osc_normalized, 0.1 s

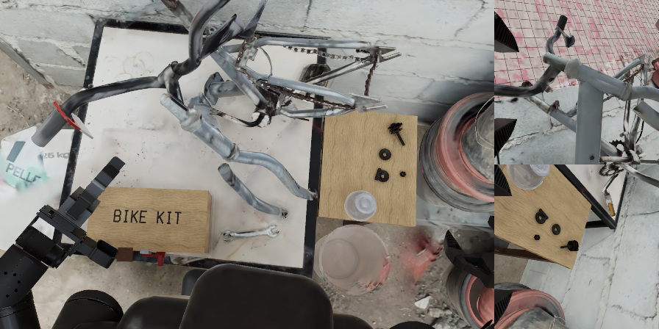R 267 -444 171, 76 31 -58, 39 -92 1, 94. L 308 286 264, 77 -60 22, 40 18 -90, 74. Camera 155 13 1051, 22 2 -98, 9 -100 0

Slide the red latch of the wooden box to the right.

[0.000, 0.000, 0.000, 0.000, 0.000, 0.000, -1.00, -0.057, -0.117, 0.060, -0.129, -0.002, -0.091, -0.57]
